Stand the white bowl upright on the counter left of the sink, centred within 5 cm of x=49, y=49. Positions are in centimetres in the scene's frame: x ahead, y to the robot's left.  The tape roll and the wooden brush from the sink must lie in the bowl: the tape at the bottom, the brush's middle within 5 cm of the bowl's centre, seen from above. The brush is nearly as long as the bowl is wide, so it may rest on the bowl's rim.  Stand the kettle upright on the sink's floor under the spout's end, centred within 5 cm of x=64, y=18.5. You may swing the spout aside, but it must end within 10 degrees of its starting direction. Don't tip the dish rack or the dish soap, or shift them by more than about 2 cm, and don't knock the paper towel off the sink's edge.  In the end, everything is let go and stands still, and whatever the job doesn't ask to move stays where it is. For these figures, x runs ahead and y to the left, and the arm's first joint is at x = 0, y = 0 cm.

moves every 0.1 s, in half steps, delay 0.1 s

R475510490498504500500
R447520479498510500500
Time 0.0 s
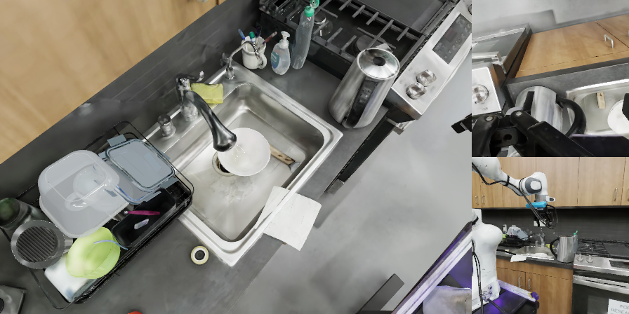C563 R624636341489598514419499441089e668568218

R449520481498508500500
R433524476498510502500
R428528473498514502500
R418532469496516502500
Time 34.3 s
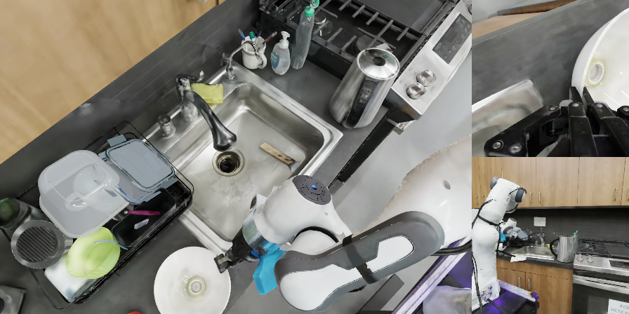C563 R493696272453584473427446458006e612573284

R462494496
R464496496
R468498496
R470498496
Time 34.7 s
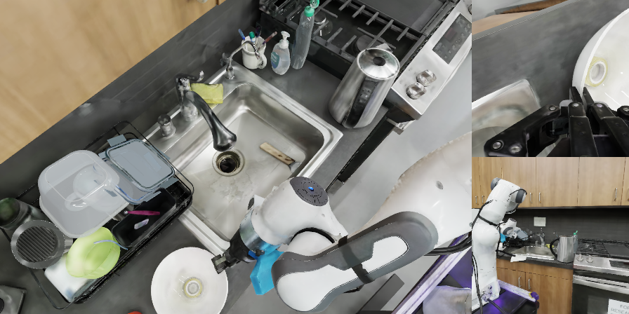C563 R491696272453584473427446458006e611574284

R472498496
R474498496
R476498496
R476498498498500504514
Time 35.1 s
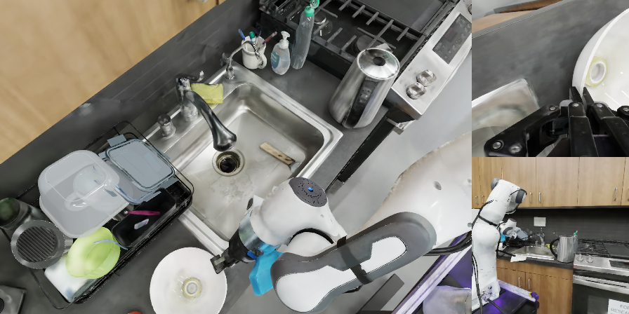C563 R491696272453584473427445458006e610575285

R476498498498500504507
R476498498498500504507
R478496499
R478492499
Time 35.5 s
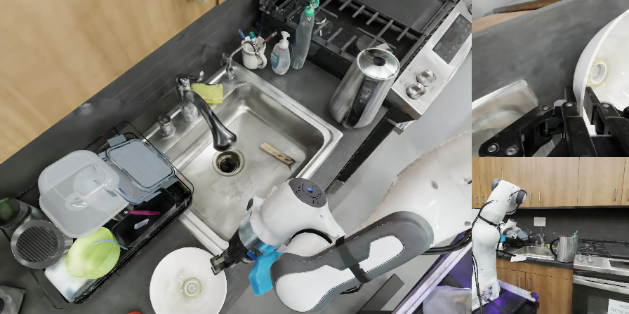C563 R490697272452583473427445459014e610575285

R482490501
R488492501
R494494500
R498496498
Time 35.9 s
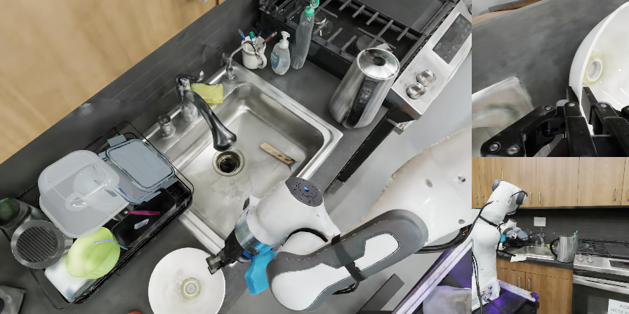C563 R488696272451583472428444459012e609576286

hold
hold
hold
R502500498500498498534
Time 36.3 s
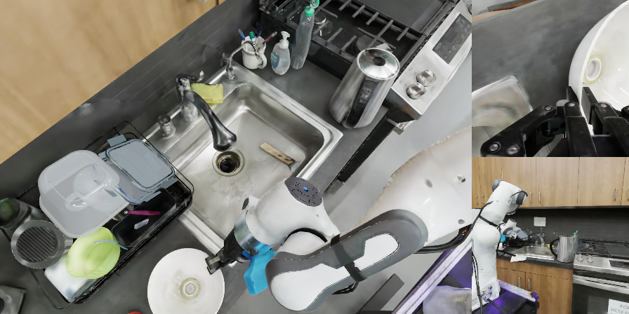C563 R488696272451583472428444459012e609576286

R502500498500498498534
R502500498500500498532
R504500502500500498523
R506502504500500498514
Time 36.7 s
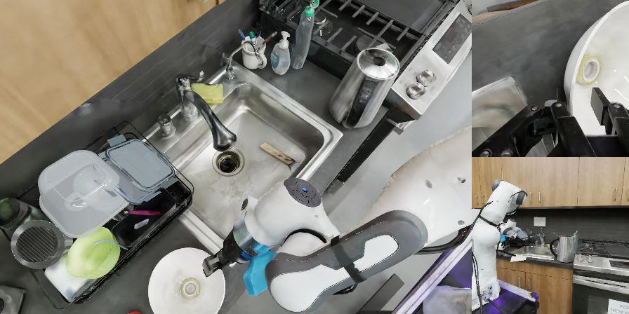C563 R487696271451583472429444459041e609576286

R506502504500500498506
R506500504
R504498502
R504498500
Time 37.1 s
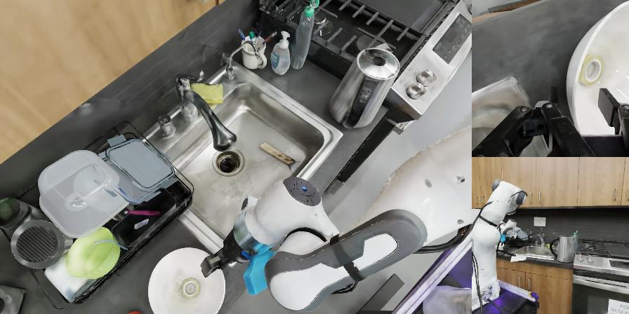C563 R488696271452583472428444459047e609576286

hold
hold
hold
hold
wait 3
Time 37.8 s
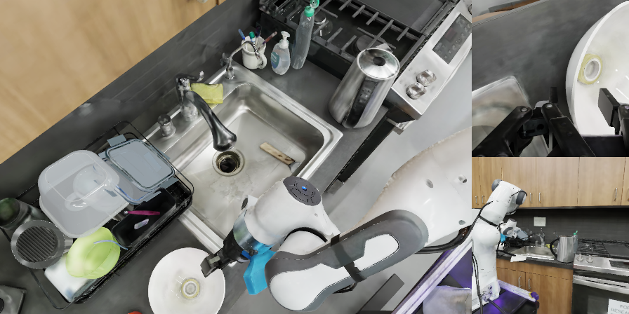C563 R488696271452583472428444458047e610575285

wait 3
R513478511
R525456522502500498500
R533448548506496496500
R540450569510494493500
R541458579515490491500
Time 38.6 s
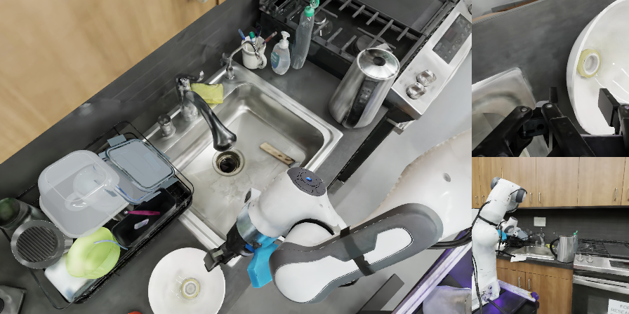C563 R491691277454584472427446457047e614572283

R541478583515488491500
R535494584514488493500
R532508588514488493500
R520510567510490495500
